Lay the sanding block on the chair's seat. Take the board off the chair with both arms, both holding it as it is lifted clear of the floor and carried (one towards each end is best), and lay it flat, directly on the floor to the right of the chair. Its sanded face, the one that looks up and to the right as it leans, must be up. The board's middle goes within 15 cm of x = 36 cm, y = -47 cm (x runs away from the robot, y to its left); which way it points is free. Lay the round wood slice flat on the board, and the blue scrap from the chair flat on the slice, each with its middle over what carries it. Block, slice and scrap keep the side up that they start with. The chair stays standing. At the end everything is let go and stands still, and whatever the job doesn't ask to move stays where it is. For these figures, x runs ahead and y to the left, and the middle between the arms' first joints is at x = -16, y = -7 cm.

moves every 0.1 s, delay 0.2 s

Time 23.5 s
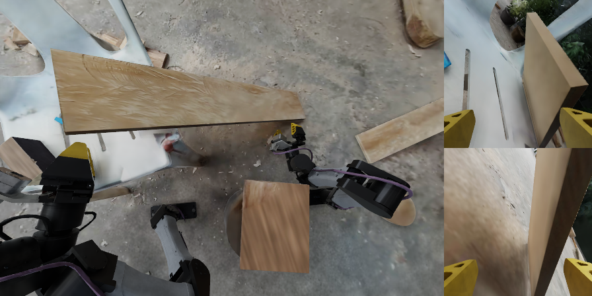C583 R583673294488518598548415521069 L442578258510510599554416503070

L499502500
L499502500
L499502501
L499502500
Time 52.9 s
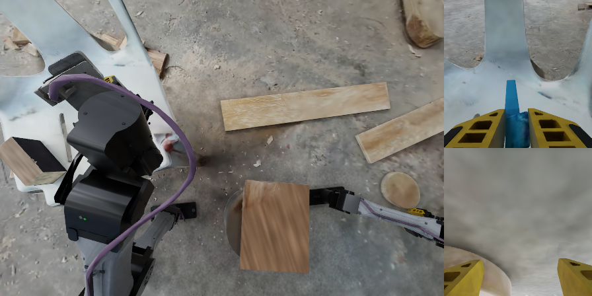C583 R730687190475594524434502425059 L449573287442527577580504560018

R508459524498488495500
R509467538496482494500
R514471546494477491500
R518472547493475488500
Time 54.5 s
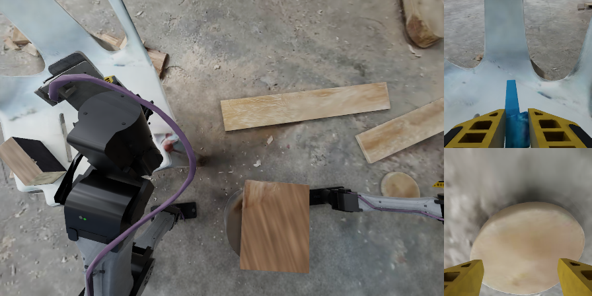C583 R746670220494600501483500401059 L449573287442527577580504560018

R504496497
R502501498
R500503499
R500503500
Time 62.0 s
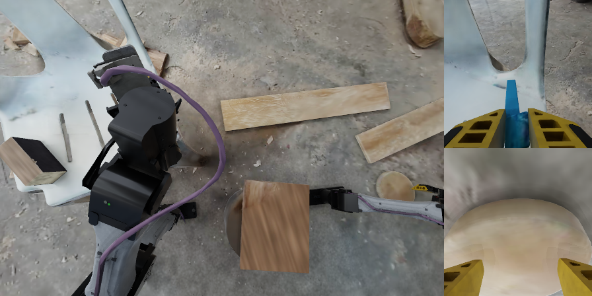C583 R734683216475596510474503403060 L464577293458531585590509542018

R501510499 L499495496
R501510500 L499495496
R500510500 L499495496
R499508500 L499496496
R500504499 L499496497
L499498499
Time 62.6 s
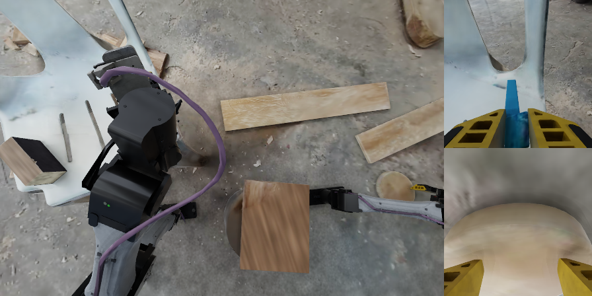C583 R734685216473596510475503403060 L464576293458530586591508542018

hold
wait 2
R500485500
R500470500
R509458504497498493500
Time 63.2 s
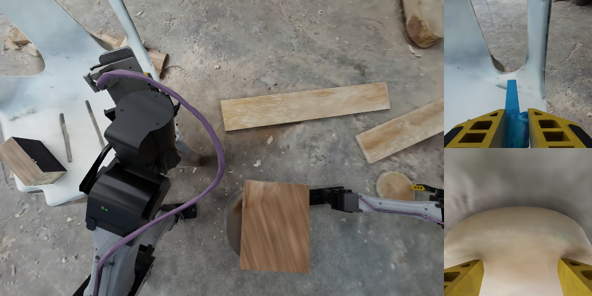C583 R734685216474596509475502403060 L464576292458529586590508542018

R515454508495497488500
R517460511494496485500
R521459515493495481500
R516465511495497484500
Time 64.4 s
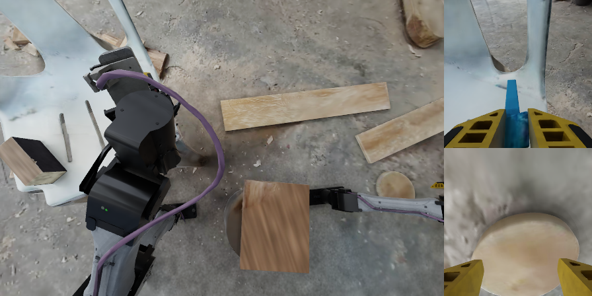C583 R743670219493600501481500402060 L464576292458529586590508542018

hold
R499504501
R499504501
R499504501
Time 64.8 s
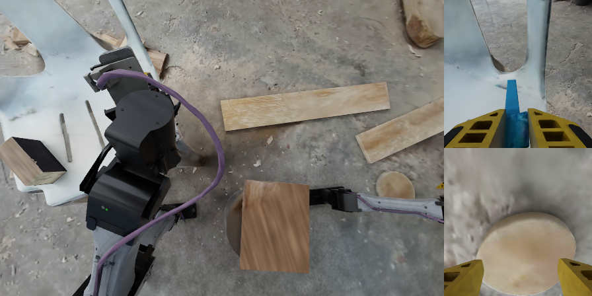C583 R744667219496600501480500402060 L464576292458529586590508542017

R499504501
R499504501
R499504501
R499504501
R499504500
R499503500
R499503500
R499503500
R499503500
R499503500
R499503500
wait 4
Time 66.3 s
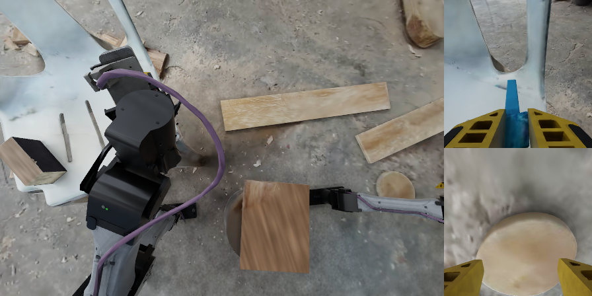C583 R744668219496600501480500402060 L464576292458529586590508542017

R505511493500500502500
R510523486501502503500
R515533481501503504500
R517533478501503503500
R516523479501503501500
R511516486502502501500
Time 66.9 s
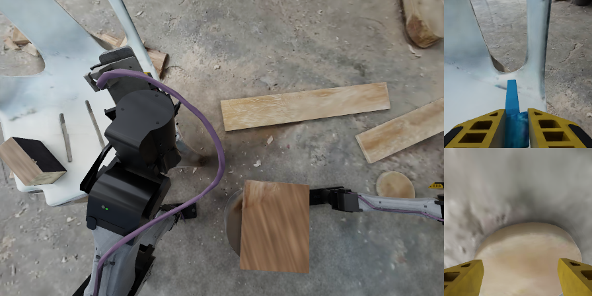C583 R746678216489599501479499402060 L464576292458529586590508542017

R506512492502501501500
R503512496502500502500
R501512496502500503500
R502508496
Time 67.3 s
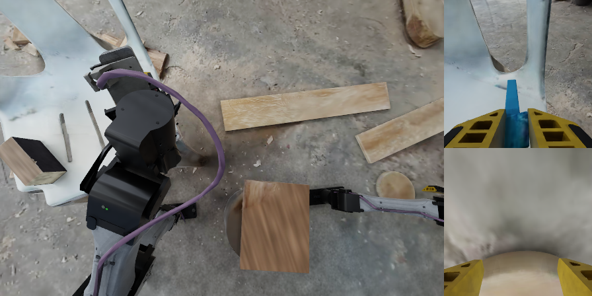C583 R748685213486599501477498403060 L464576292458529586590508542017

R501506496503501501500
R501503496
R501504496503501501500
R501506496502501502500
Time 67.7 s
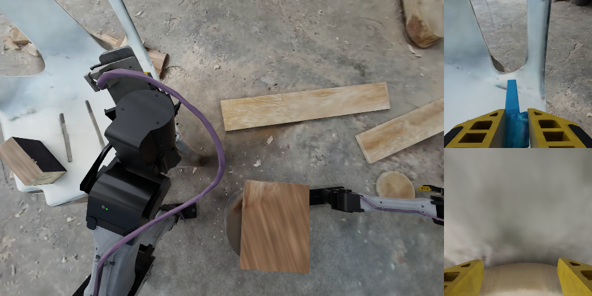C583 R748688213483599502478498403060 L464576292458529586590508542017

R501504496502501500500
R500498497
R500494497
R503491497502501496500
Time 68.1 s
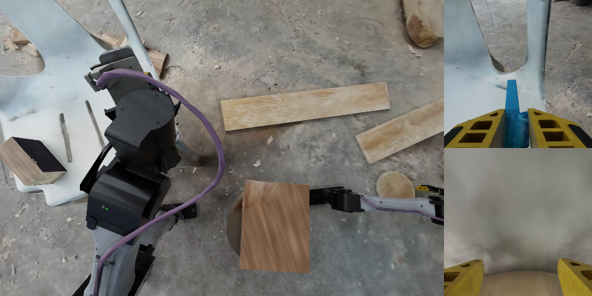C583 R747691213480598502478497403060 L464576292458529586590508542017

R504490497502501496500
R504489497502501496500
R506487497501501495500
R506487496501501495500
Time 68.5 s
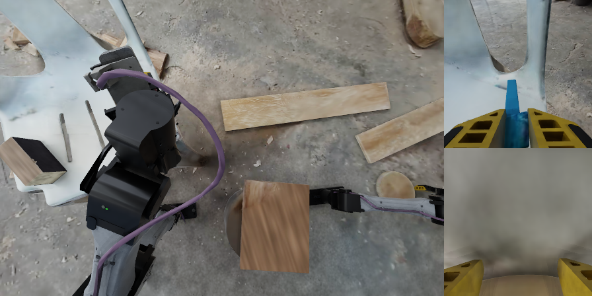C583 R747692213479598502478497403060 L464576292458529586590508542017

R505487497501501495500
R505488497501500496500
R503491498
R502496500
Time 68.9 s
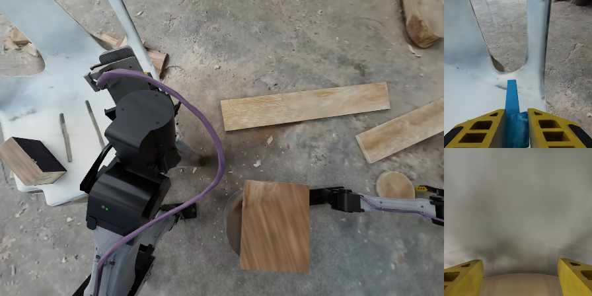C583 R748690212482598503477499403060 L464576292458529586590508542017

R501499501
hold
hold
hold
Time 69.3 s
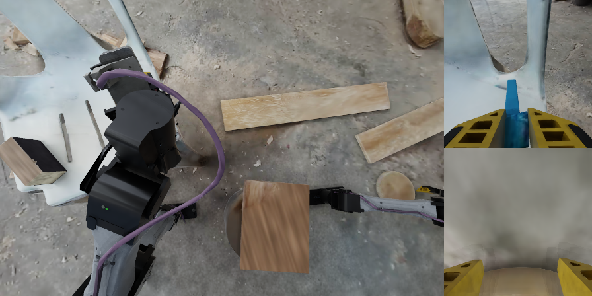C583 R748689212483599503477499403060 L464576292458529586590508542017

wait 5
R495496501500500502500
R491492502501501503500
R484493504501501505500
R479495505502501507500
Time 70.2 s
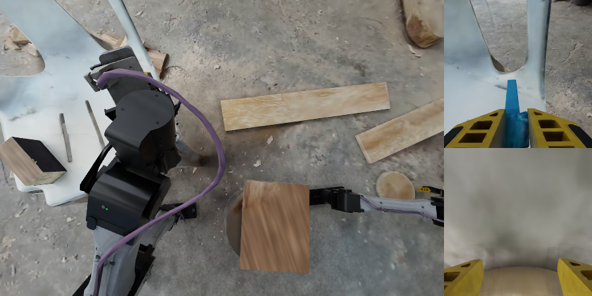C583 R748689212483599503477500403060 L464576292458529586590508542017

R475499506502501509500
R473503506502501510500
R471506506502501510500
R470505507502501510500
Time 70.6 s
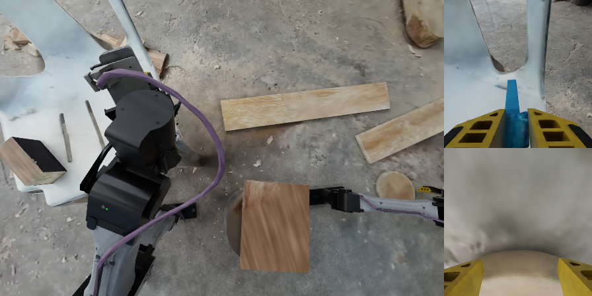C583 R744687213479598505477500403060 L464576292458529586590508542017

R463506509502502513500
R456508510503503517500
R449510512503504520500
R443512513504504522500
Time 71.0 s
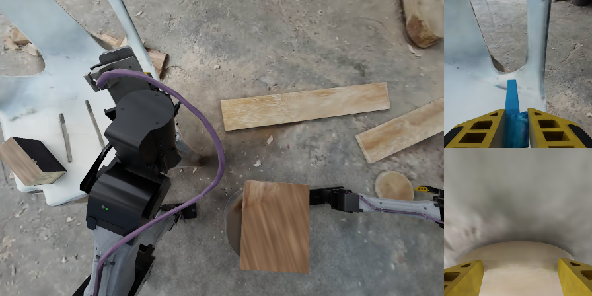C583 R739686214478597507475501403060 L464576292458529586590508542017

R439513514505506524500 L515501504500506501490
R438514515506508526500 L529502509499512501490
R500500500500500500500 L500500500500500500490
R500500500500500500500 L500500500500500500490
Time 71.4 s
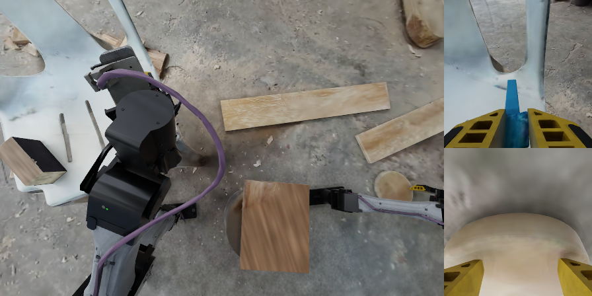C583 R733684215474596509474502404060 L466575293460529587592507539017

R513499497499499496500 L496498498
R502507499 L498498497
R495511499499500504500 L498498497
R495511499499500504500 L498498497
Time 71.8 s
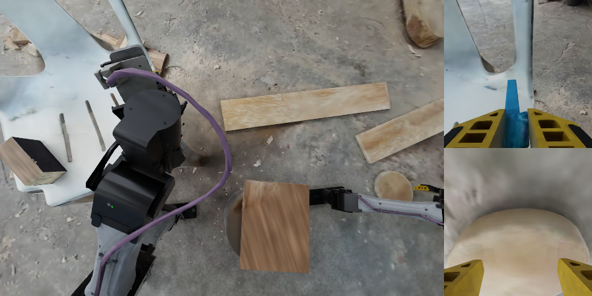C583 R734682216477597510473504404059 L467576294462529588592507538017

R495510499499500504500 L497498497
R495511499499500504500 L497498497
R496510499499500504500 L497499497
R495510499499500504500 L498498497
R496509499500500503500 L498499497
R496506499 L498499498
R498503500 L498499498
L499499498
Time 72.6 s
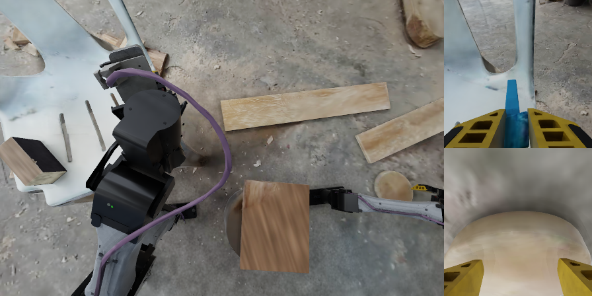C583 R733684216475596510473503404059 L467576293461529587592507539017

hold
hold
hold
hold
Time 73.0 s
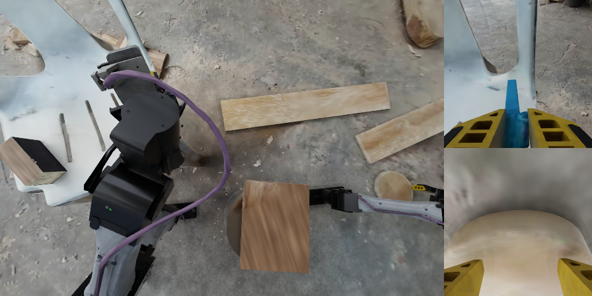C583 R733684216474596510473503404059 L467575293461529587592507539017

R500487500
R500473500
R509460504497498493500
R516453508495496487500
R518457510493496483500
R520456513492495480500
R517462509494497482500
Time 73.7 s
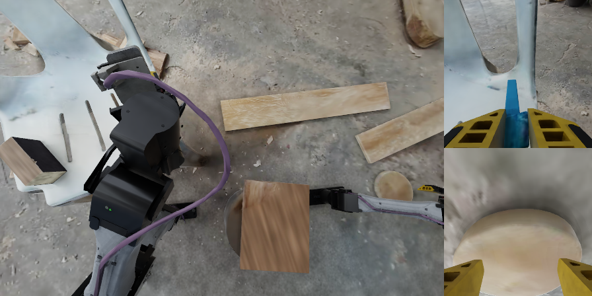C583 R737677217480598506476502403059 L467575293461529587592507539017

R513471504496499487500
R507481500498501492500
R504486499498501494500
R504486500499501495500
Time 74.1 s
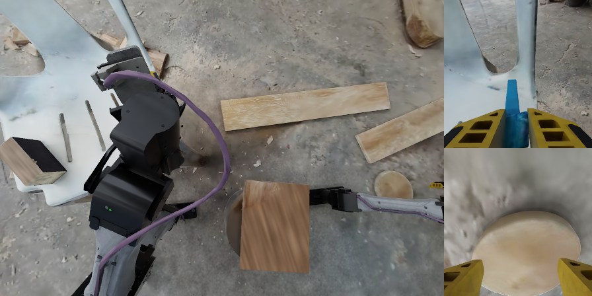C583 R740671219491600502480500402059 L467575293461529587592507539017

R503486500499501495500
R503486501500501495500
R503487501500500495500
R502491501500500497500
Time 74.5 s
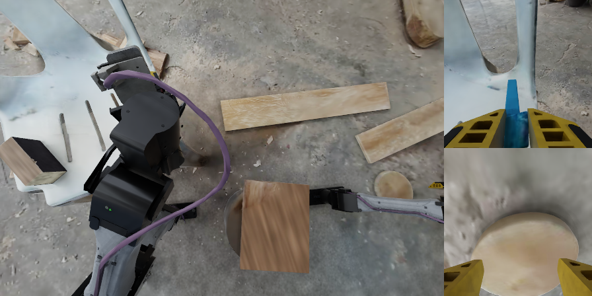C583 R741670219493600501479500402059 L467575293461529587592507539017

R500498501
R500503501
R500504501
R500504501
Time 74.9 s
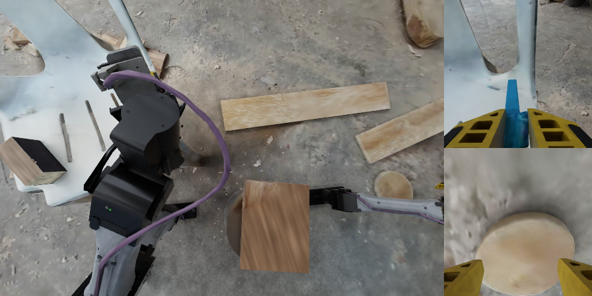C583 R742667219497600501479500402060 L467575293461529587592507539017

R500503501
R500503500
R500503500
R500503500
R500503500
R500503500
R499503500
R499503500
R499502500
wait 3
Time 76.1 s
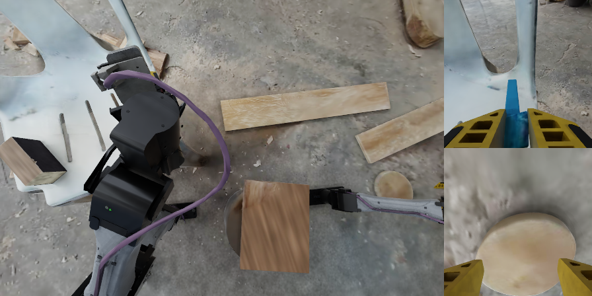C583 R741668219496600501479500402060 L467575293461529587592507539017

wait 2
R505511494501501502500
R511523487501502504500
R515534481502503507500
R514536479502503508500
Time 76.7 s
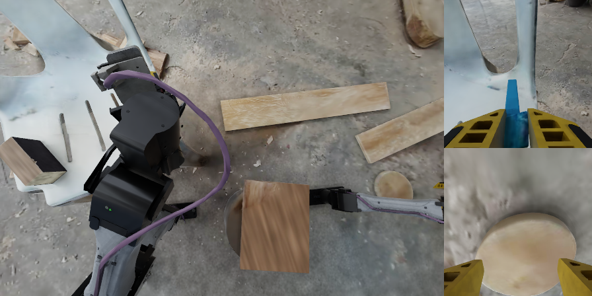C583 R743670219495600501479500402060 L467575293461529587592507539017

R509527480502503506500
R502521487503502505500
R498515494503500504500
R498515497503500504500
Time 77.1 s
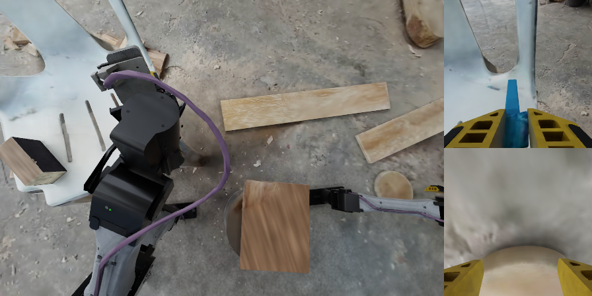C583 R747682213487599501475498403060 L467575293461529587592507539017

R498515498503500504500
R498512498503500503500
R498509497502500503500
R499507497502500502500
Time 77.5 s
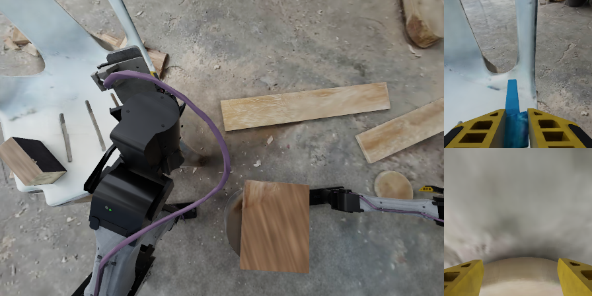C583 R747687213483599502476498403060 L467575293461529587592507539017

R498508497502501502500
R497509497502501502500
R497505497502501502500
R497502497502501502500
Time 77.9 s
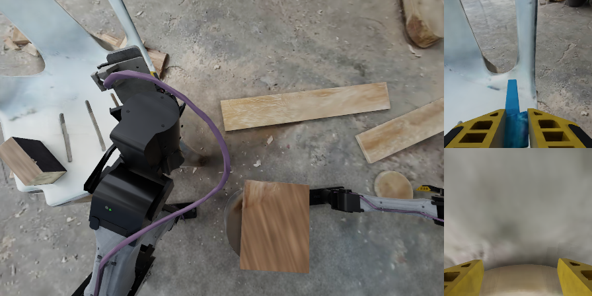C583 R747688213482598502476498403060 L467575293461529587592507539017

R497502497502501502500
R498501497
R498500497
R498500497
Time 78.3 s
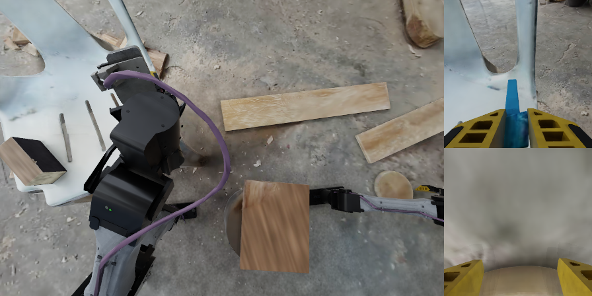C583 R747689213481598502476498403060 L467575293461529587592507539017

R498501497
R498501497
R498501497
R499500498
